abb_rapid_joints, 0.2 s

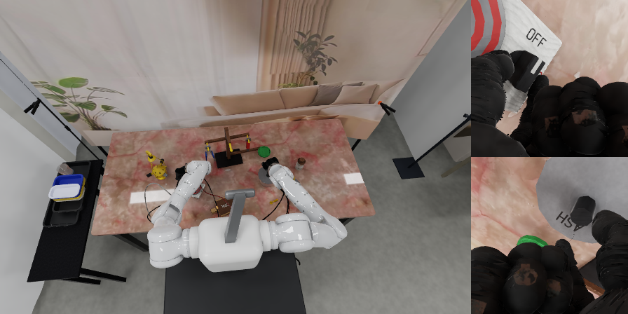R joints -84 -44 67 -115 -69 2 48, 445 -244 143, -1 15 -99, -100 3 2, 36, tips 7 -121 201, 5 -171 199, 8 -122 129, 21 -120 123, 32 -118 111. L joints 55 -75 -46 -66 100 38 -87, 460 263 49, -30 2 -96, 50 86 -14, 31, tips -9 120 189, -10 167 192, -1 122 125, 9 123 120, 18 125 101. Camera -197 -17 1426, 50 -3 -86, -9 -100 -2
T_ROB_R: MoveAbsJ [-84.4,-44.1,66.9,-114.7,-68.6,2.2,48.1], vmax, fine, tool0;
T_ROB_R: g_MoveTo 36.3;
T_ROB_R: Set_thumb [6.6,-121.0,200.8];
T_ROB_R: Set_index [5.2,-171.4,199.4];
T_ROB_R: Set_middle [8.3,-121.7,129.4];
T_ROB_R: Set_ring [21.2,-120.3,123.2];
T_ROB_R: Set_little [31.5,-117.8,111.1];
T_ROB_L: MoveAbsJ [55.1,-74.8,-46.0,-66.4,100.0,38.2,-87.0], vmax, fine, tool0;
T_ROB_L: g_MoveTo 31.3;
T_ROB_L: Set_thumb [-9.4,120.0,189.5];
T_ROB_L: Set_index [-9.7,167.1,191.9];
T_ROB_L: Set_middle [-0.9,121.7,125.4];
T_ROB_L: Set_ring [8.8,122.9,119.8];
T_ROB_L: Set_little [17.8,124.8,100.5];

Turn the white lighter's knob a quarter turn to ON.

T_ROB_R: g_MoveTo 38.6;
T_ROB_R: Set_thumb [6.6,-120.9,200.9];
T_ROB_R: Set_index [5.2,-171.3,199.4];
T_ROB_R: Set_middle [8.2,-121.7,129.4];
T_ROB_L: MoveAbsJ [56.1,-77.4,-50.2,-64.3,103.3,37.8,-86.2], vmax, fine, tool0;
T_ROB_L: g_MoveTo 27.5;
T_ROB_L: Set_thumb [-9.5,119.8,189.5];
T_ROB_L: Set_index [-10.2,167.8,192.2];
